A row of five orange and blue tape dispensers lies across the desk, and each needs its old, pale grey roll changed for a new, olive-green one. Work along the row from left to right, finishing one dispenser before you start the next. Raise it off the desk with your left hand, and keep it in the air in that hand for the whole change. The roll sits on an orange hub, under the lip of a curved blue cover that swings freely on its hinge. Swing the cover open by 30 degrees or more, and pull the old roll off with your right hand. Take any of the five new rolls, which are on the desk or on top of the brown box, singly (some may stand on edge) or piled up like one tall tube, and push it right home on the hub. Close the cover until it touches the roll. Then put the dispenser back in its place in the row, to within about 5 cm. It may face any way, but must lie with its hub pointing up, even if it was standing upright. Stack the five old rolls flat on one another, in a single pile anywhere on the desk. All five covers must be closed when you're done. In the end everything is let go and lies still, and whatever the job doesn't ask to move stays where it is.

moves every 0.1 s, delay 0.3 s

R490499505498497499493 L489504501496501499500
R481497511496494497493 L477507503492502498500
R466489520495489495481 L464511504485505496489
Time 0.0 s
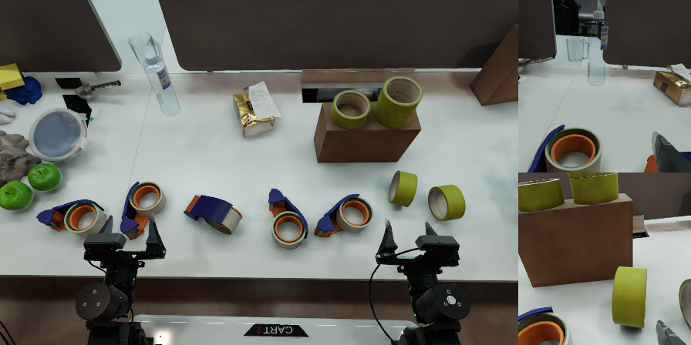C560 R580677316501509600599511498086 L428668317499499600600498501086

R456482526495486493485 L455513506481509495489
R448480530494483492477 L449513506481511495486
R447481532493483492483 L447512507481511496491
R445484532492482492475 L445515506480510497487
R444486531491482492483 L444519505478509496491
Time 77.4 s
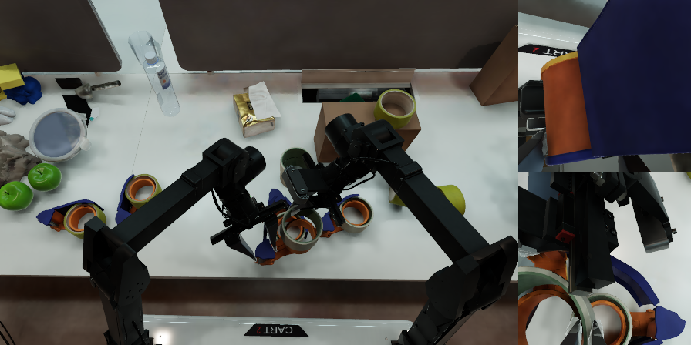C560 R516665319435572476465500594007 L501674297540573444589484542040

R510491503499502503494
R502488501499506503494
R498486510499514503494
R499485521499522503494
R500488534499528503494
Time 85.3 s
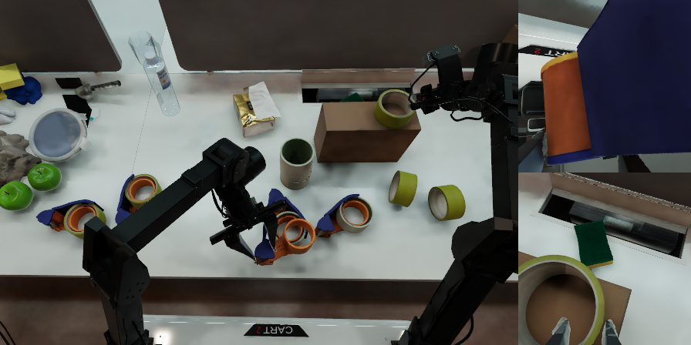C560 R591652386476572565594501534022 L501674297539573444589484542040

R503509503
R503502502
R503496501
R503496500501502499478
R503497500501502499478
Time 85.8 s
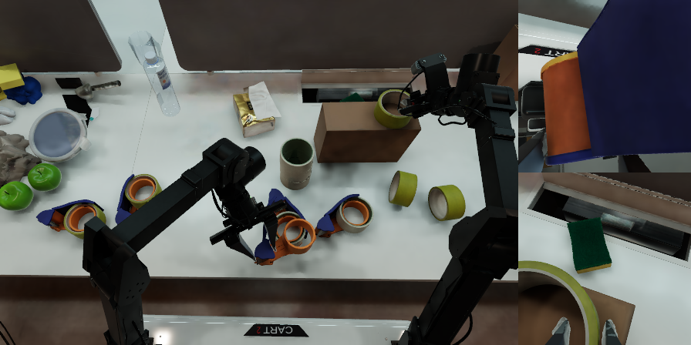C560 R590661390476572566594500534022 L501674297539573444589484542040

R504498500500502499490
R504497500501502499490
R503497500500501499490
R502488500
R500480500501498500490
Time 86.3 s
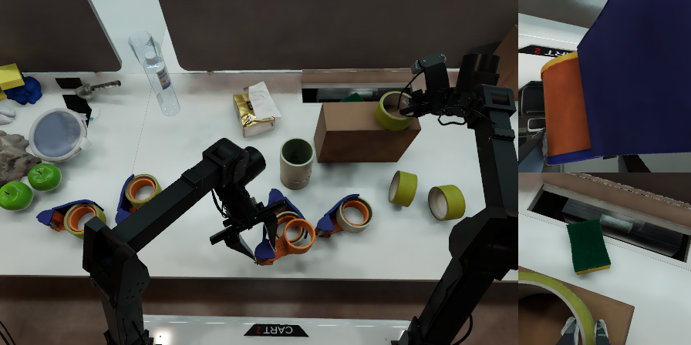C560 R590660390477572566594499534012 L501674297539573444589484542040

R494485495500493501490
R488494490499489501490
R472501474499479501490
R459501462500472501490
R449498452501466502490
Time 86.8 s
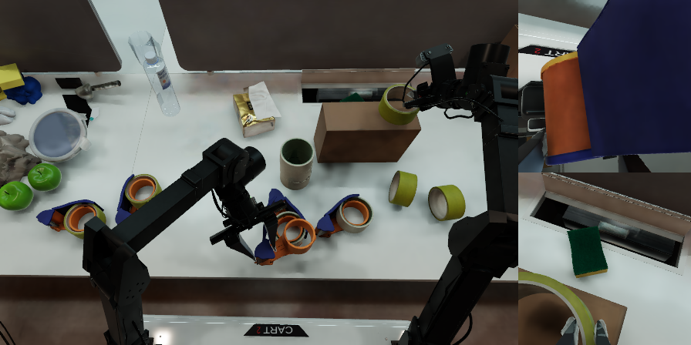C560 R590654389476571566593498536012 L501674297539573444589484542040

R443498449501463502490
R442502446501462502490
R444504445500463502490
R445503445501464502490
R444504444500464502490
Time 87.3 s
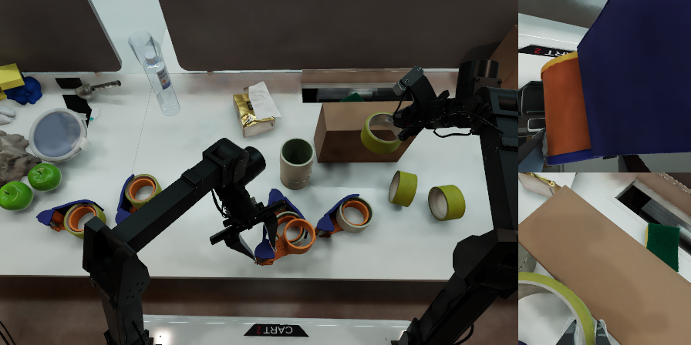C560 R571655370450572548569500573012 L501674297539573444589484542040

R445504443500464503490
R446505443499464503490
R447505443499464503490
R448505443499464503490
R456505451498469504490
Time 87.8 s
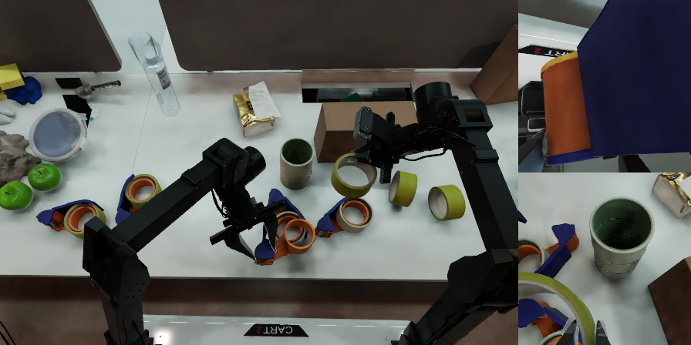C560 R544658342432573510514500599012 L501674297539573444589484542040

R465506460498474504490
R479508476497483503490
R489510487497490502490
R484507489497495502490
R477505489497498502490
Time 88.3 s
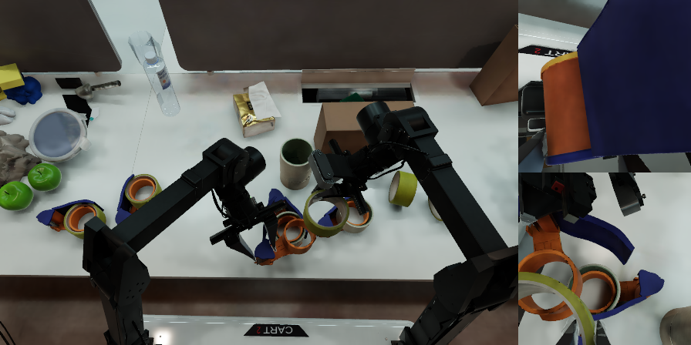C560 R526661323434572480469498595012 L501674297539573444589484542040

R473503488497499502490
R476501489497500502490
R485499493497501502490
R493498496497501502490
R498498497497501502490
